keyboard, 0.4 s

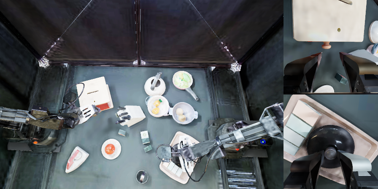R 197 887 46, -1 100 1, 0 -1 100, 26. L -230 822 241, 36 82 45, 82 -50 28, 36. Camera 922, 0 93 38, 100 0 0

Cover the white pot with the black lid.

R> x14
